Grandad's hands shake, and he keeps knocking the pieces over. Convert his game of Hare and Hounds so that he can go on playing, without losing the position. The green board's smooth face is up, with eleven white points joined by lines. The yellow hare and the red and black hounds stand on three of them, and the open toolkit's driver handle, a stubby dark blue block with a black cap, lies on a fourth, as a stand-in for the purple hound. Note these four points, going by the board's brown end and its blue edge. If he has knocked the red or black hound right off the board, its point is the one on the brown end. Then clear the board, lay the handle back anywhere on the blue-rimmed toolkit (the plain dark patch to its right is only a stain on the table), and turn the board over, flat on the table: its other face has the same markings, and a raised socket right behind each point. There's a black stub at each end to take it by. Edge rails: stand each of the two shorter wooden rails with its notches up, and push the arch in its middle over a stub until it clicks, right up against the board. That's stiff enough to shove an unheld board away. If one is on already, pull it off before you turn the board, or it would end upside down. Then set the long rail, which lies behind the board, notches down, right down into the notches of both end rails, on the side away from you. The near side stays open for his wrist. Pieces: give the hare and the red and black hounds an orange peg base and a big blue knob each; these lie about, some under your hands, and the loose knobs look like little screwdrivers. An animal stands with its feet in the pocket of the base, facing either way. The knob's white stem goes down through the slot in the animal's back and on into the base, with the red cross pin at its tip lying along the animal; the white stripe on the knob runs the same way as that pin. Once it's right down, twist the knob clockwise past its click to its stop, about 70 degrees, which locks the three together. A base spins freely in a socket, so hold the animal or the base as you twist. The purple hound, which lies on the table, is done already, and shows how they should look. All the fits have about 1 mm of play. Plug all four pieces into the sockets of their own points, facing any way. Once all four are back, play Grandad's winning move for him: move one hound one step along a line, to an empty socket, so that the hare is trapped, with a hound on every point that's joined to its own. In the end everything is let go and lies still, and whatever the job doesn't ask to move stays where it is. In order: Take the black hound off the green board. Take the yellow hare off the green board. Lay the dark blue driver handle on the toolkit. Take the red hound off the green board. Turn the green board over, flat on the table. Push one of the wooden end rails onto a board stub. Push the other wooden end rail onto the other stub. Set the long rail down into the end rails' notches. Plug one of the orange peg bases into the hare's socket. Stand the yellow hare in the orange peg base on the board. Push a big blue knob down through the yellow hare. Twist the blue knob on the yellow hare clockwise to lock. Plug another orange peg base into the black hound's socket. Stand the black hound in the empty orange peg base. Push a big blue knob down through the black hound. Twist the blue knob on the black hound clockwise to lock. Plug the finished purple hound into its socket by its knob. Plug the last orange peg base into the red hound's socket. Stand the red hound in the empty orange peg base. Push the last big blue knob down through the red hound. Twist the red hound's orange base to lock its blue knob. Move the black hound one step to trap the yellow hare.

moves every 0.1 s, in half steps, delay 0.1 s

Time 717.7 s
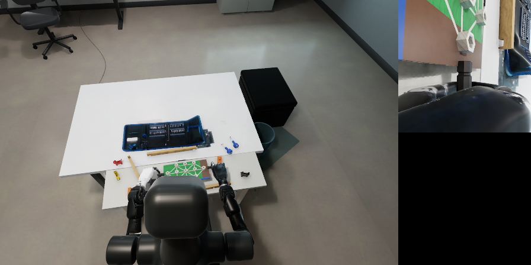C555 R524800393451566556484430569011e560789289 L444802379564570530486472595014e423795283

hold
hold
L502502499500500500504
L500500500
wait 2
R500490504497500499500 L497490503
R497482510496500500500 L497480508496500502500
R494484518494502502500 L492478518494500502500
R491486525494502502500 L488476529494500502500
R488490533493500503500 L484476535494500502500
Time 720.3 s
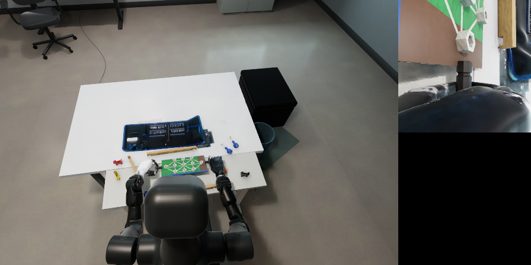C555 R520802403450572548486439578011e555786301 L440800389562575522487482598014e423791298

R500500500500500500516
R500500500500500500505
hold
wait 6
R511478491
R523456482
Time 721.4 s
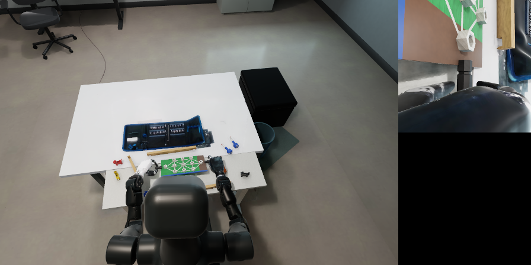C555 R520801403450572548486439578027e556787300 L440800389562575522487483598014e423791298

R564446478512510508500 L501504497506500500500
R600448476521520513500 L498508496515500500500
R623468473516526513500 L500526489515500500500
R625480473511528511500 L501544480510500498500
R625480477510528509500 L501544482
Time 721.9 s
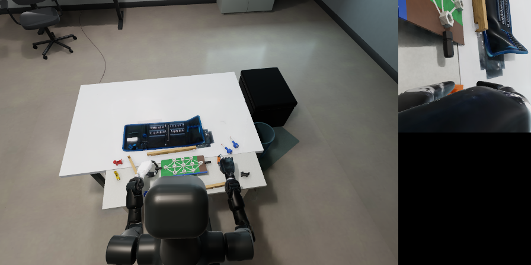C555 R537789399450561561501430571027e562787293 L440802389561574528488474596014e424792295

R625480477507528508500 L500544485
R625482479505528507500 L499536487493498499500
R626480481507528506500 L501532487491498499500
R624480481507528506500e515498479 L499528487491498499500
R624480481507528506500e513498484 L498526490492500501500
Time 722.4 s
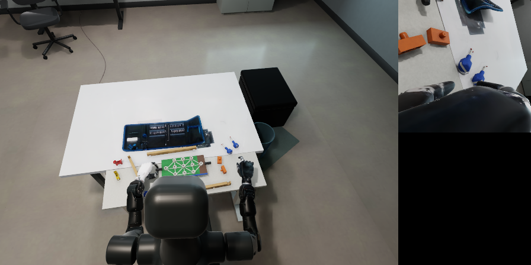C555 R566783394461553575521426563027e569786285 L440804388562572532487470594014e425793291

R622482480507528508500 L498524490492500501500
R620482481507528508500 L498522490494500500500
R622480482510530513500 L497516493
R622478482514534518500 L498510494
R598482486514528518500
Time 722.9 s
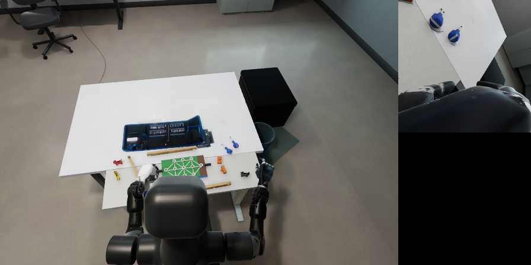C555 R595778390476544587543424550027e572786283 L440808387562573529487473596014e425793291

R570488491511518517500 L499496503
R532492500506508508500 L499496503
R512494502e491502510 L499496503
R503496501e492502506 L499496503
L499496503
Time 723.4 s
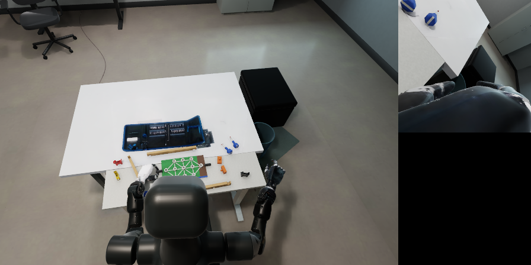C555 R608776388483537592554426540027e572785285 L440808387562573528487474596013e425793290

R496502502
hold
hold
L500498500500500500523
L500498500500500500523
L500498500500500500513
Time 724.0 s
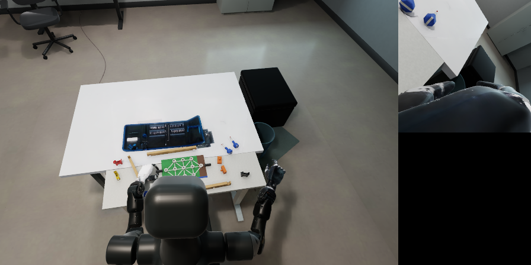C555 R608776389483536592554426539028e571785285 L440808387562573529487473595021e424793290

hold
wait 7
L487476495501500502511
L474452489503500501511
L464448491519500525508
L460454493532502545500
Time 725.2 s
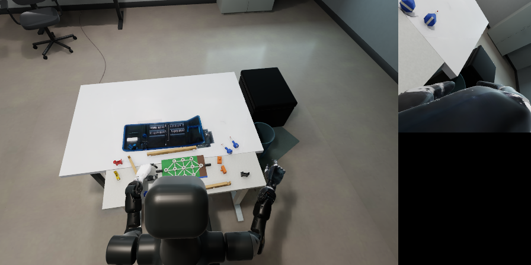C555 R608776389483536592554426540028e571786285 L437803385560575529488472595034e422793290

L469470489532508556500
L472478490529510560500
L470482491525512561500
L468482490523514562500e432484476
L463482489521516563500e418476480
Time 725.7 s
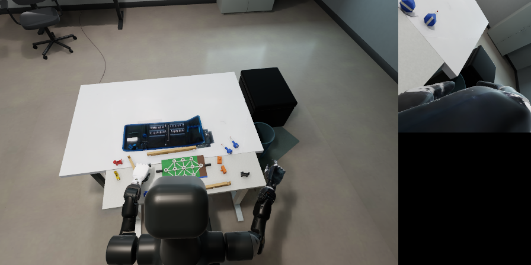C555 R608776389483536592554426540028e571786285 L428797384521586546514451586035e414792284

L459484489520518563500
L459486491518520564500
L464486491518522564500
L465488493517524562500e416456491
L465492493512524562500e412448495
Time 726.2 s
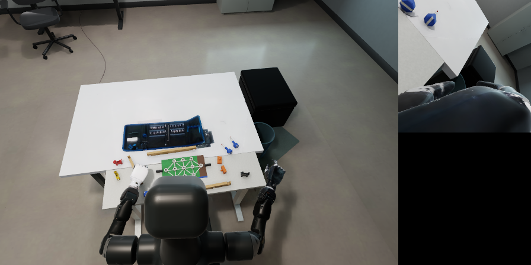C555 R608776389483536592554426540028e571786285 L418794382482578560552456573035e397786280

L464492495511524565500
L469492498511526563500
L473496502504526563500
L472502505500526563500e433434527
L477512518500518541500e451446533
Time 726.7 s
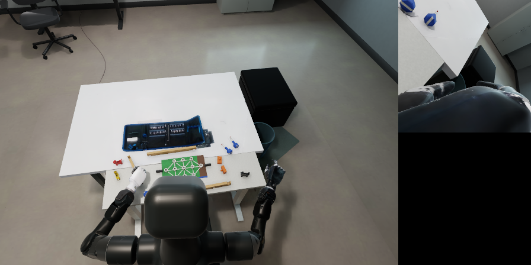C555 R608776389483536592554426540028e571786285 L410794380457557570581489558035e382776280

L475520528500510522500
L488512522499504507500
L502502510
L508496503
L507498501
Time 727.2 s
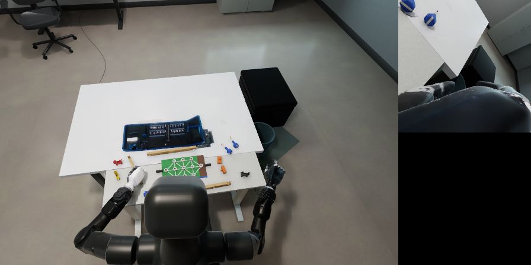C555 R608776389483536592554426540028e571786285 L405798384453551572584502554035e377770285

L507498501
L506498500
L506498500
L504500500
hold
hold
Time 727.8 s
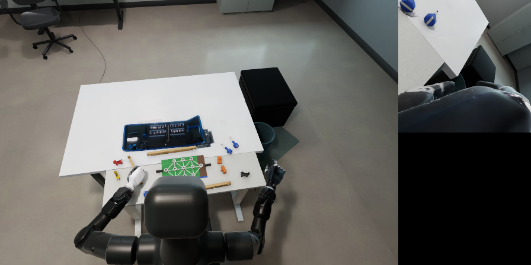C555 R608776389483536592554426540028e571786285 L406797384453551572585502553035e377770285

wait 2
L495512509
L490524517
L485530521
L489528522
L492520518
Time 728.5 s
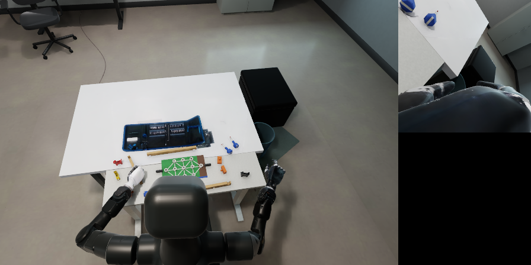C555 R608776389483536592554426540028e571786285 L404802387454552572585502553035e378770287

L496512512
L499504507
L500500504
hold
hold
